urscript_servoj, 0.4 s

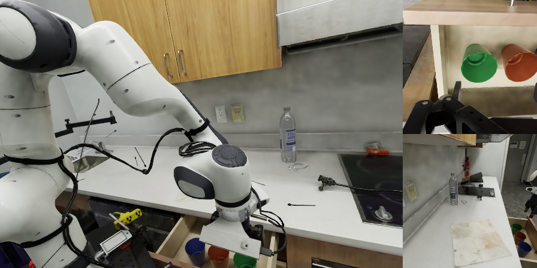R joints -26 14 -4 -143 37 153 -95, 406 -208 37, 13 22 -97, -53 84 12, 88. Camera 125 -570 542, 50 81 -31, 81 -57 -17
servoj([-0.4519, 0.2526, -0.0641, -2.5005, 0.6543, 2.6768, -1.6554])
rq_move(1)

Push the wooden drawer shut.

servoj([-0.4554, 0.2541, -0.0626, -2.5013, 0.6559, 2.6800, -1.6579])
rq_move(12)
